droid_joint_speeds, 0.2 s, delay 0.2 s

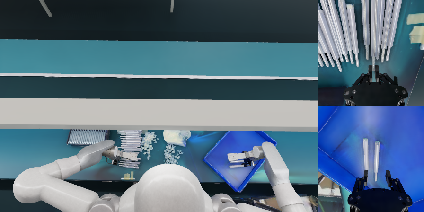R joints -65 78 46 -103 -10 0 73, 252 -505 78, -1 0 -100, 100 5 -1, 40. L joints 71 112 -33 -123 -20 40 -42, 260 295 40, 0 0 -100, -100 7 0, 6. Camera 67 26 1244, 43 0 -90, 1 -100 0

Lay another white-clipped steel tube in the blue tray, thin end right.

[0.01, -0.01, -0.01, 0.00, 0.00, -0.01, 0.00, 0.41, -0.06, -0.03, 0.02, -0.03, 0.03, 0.01, -0.06, 1.00]
